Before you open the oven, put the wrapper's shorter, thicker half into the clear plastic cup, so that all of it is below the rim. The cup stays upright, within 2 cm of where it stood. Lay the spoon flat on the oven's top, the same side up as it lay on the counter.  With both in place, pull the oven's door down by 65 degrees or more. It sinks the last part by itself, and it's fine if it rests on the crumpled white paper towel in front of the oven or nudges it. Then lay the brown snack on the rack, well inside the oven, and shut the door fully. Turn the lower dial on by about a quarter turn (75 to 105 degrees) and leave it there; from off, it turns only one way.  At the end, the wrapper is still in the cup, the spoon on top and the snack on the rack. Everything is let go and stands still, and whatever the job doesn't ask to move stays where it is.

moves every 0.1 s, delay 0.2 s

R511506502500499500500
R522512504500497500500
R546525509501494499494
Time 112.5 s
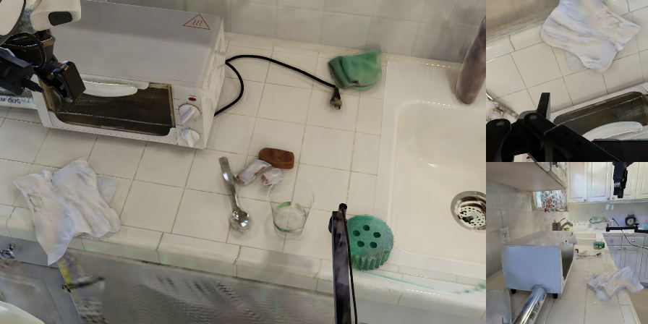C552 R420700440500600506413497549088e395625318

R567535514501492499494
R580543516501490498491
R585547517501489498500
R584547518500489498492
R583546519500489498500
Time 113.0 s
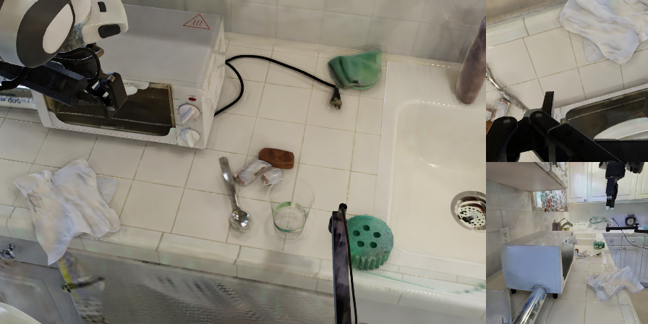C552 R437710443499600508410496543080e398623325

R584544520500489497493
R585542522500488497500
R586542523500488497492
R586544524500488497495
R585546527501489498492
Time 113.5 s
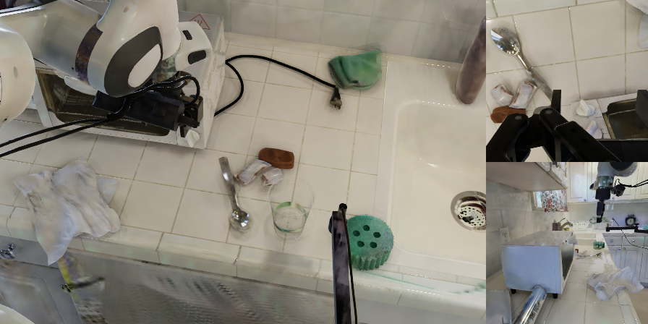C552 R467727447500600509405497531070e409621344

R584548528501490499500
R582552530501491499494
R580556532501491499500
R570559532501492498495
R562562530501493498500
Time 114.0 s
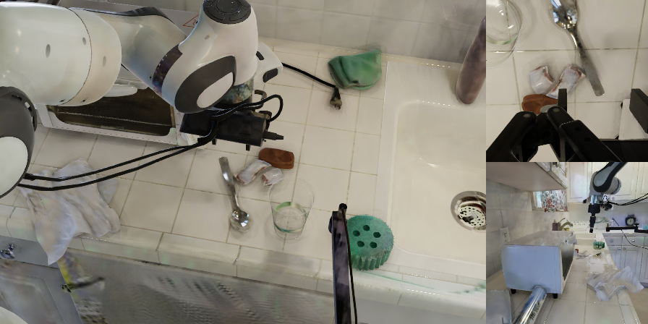C552 R498747453500600509402499519058e424628368

R542552524501495499500
R526541519501497499500
R514522515
R508507513502498500500
R505498511503498500500
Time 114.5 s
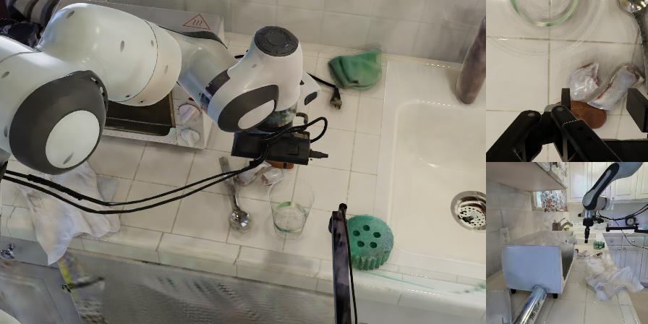C552 R512767458501600508401500514055e435639384

R505495508503499500500
R504496506
R504497505
R503497505
R503497505
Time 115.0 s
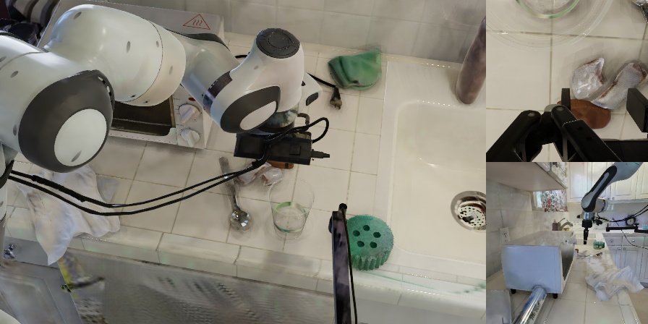C552 R512767460501600508401500514055e436640385

R503497505
R503497505
R503497505
R503497504
R502498503
R501500502
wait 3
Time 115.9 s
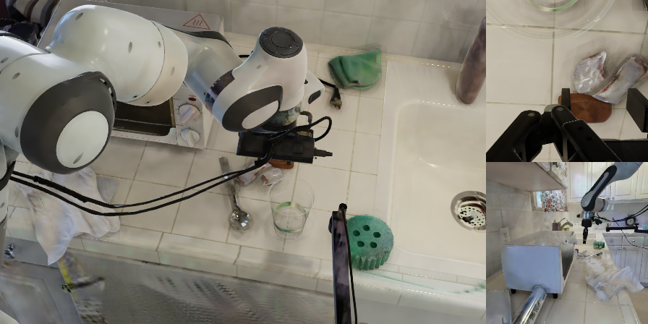C552 R513766461501599510401500513055e437641385

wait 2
R501510499500499500500
R500519499500497500500
R500533498500495500500
R500544497500494499500
R500543497500495499500
R500538497500497500500
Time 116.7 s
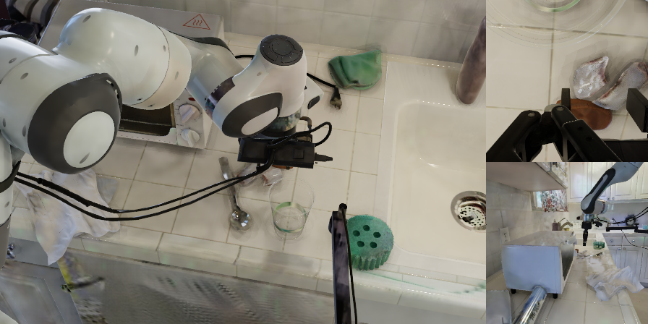C552 R513771461500599510401499510055e438643387

R500528499
R501520500
R501510502
R501504502
R501500502500500499460
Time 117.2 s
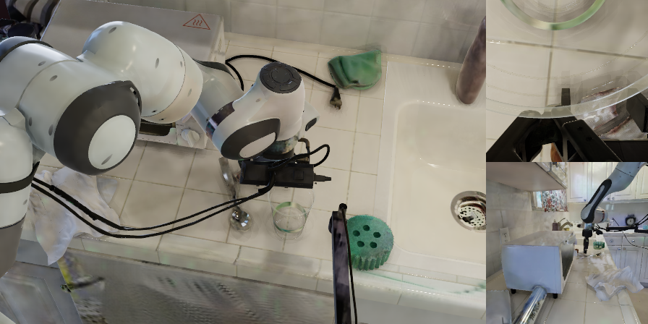C552 R513785460500599510400499507055e442648391

R501498502500500499460
R501499501500500499460
R500499501500500499460
R500499500500500500468
R499500500500500500469
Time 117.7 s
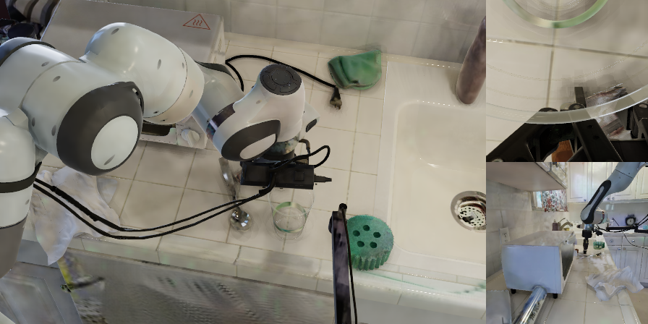C552 R513785460500599510400499507032e443649391

R499500500500500500469
R499500500500500500469
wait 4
R500486499
R500473499
R500446496496498499490
R499421491492497499490
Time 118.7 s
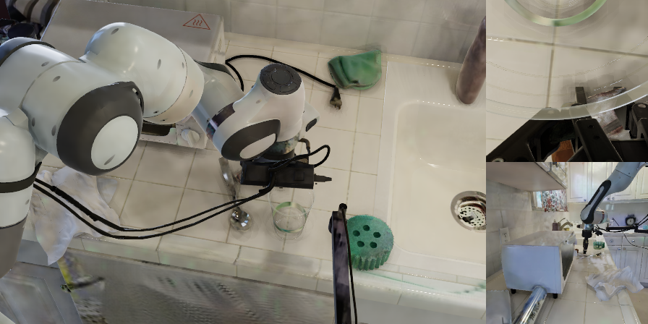C552 R513785461500599511400500507031e442648390

R500404480483494499490
R500397472476493498490
R506409452467490497490
R512425436460488495490
R519454424457487494490
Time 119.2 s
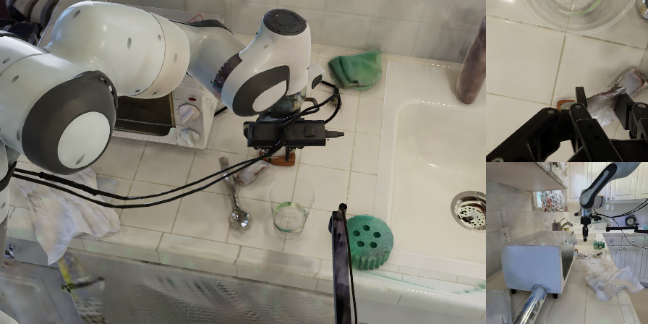C552 R515758458501600497400501497031e436641385

R523475421457487493490
R518498442469491495490
R513511465480495496490
R509510482489498497490
R506502488492499497490
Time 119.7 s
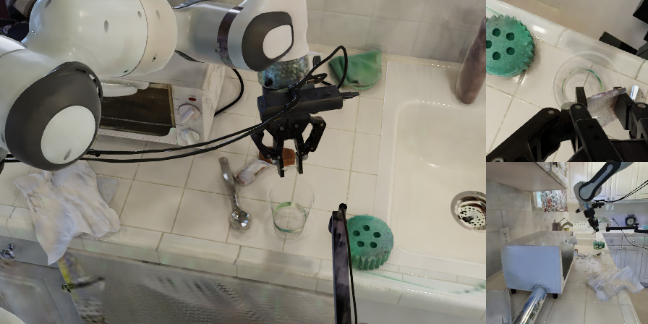C552 R519745436510590457402501479031e433639385

R506494492495500497490
R506490493496500497490
R506489493496500497490
R506490493496500497490
R505490493496500497490
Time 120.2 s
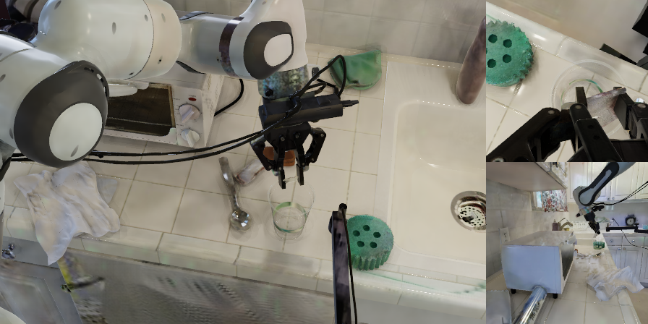C552 R520749434511588453402500478031e434641387

R505490493496500497490
R505490493496500497490
R505490493496500497490
R505490493496501497490
R503492494496501498490
R501494495497501499490
R500496496
R500497496
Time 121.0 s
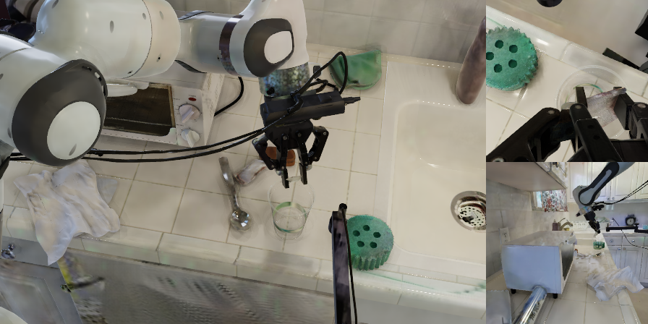C552 R521748433512587452403501477031e434641387

R500497496
R500497496
R500497497
R500498499
hold
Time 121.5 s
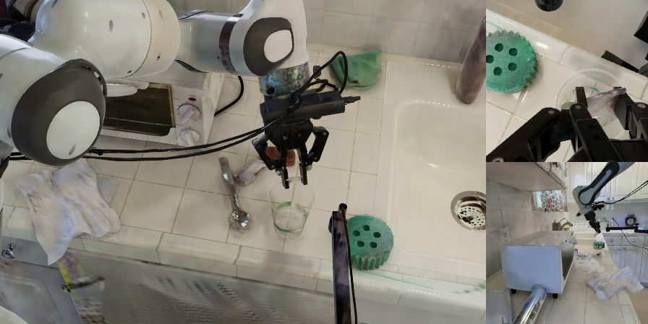C552 R521747432512586450403501477031e434641387

hold
hold
hold
R500511500
R500521500
R500531500
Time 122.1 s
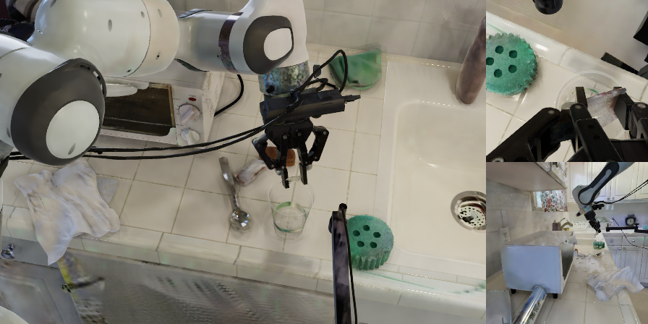C552 R521747432512586450403501478031e434642388

R501538501
R502540503
R501538504503500499490
R500533503504500499490
R500529503504500500490
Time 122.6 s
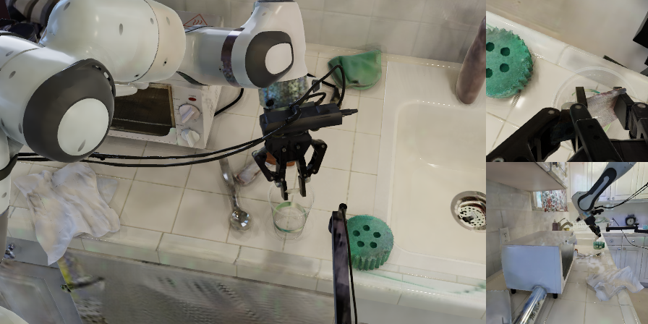C552 R521758431512584447402500478031e436645391

R499520503504500500490
R499513503504500500490
R499508504505500500490
R499506504505500500490
R498505503505500500514
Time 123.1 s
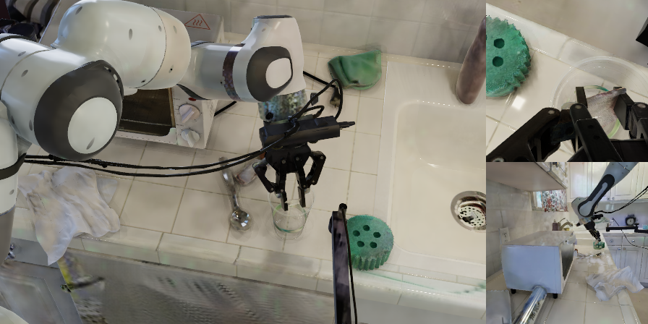C552 R521763431513583446402501478031e437648394

R498505503504500500510
R498505503504500500510
R498505503504500500500
R498505503504500500500
R498505503504500500500
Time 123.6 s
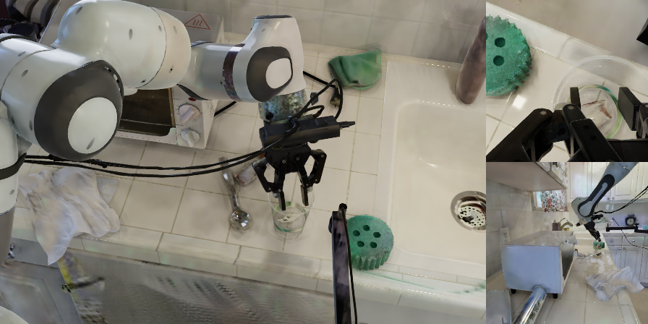C552 R521764431513584447402501478041e437648394

R497505502504500501500
R497504500503500501500
R497501499
R496499500
R496499500
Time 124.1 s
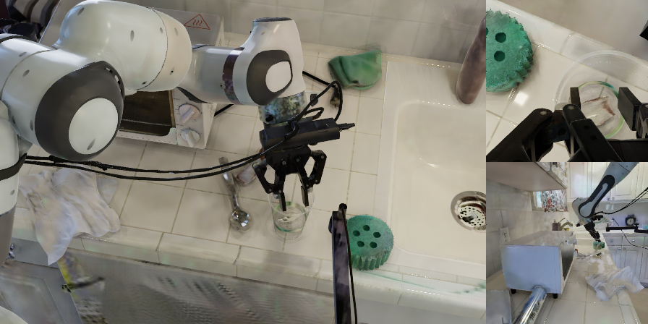C552 R522765432514585448403502478041e437648394

R496487501
R496475502
R493457504503501501500
R490442505503501502500
R468449514515500506500
R447461524526499509500
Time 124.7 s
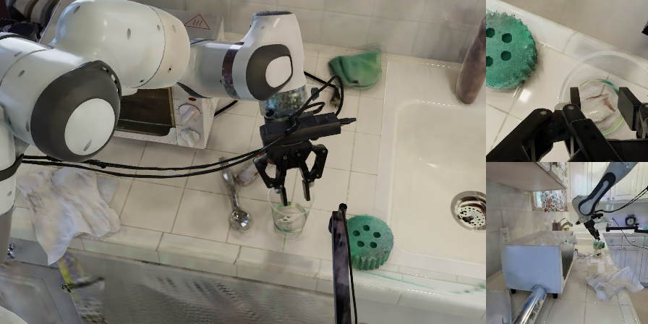C552 R522760433514586450403504478041e436645391

R429490530537499513500
R422513529543498514500
R430533521540498512500
R441544513534498510500
R461540503522498506500
